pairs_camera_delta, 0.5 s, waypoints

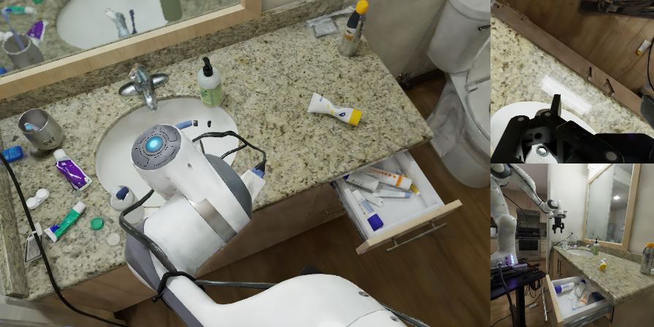R -64 103 797, 15 36 92, -55 80 -23, 88. Camera 979, 0 -42 -91

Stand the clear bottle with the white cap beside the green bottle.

position x=-228 y=-66 z=+4 rotation rx=+2.1 ry=-6.3 rz=+18.3
